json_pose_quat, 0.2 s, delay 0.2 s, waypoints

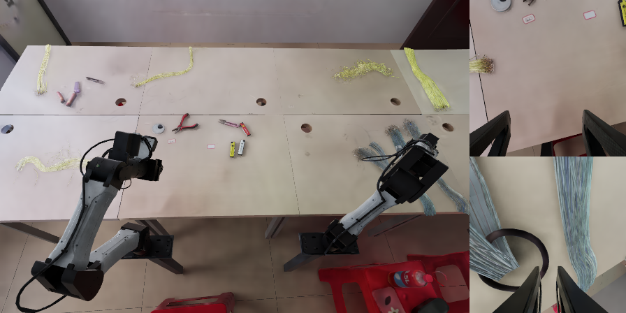R 235 -696 47, -8 -42 -91, -15 -89 43, 17. L 218 290 216, 50 -12 -86, -22 -98 0, 67. Camera -184 31 968, 50 -3 -86, -2 -100 2
{"right": {"position": [0.235, -0.696, 0.047], "rotation": [0.216, 0.972, -0.085, -0.024], "gripper": 0.017}, "left": {"position": [0.218, 0.290, 0.216], "rotation": [0.031, 0.958, -0.106, 0.266], "gripper": 0.067}}

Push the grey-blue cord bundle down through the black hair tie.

{"right": {"position": [0.235, -0.685, 0.065], "rotation": [0.216, 0.973, -0.083, -0.026], "gripper": 0.022}, "left": {"position": [0.218, 0.289, 0.216], "rotation": [0.028, 0.958, -0.103, 0.265], "gripper": 0.068}}
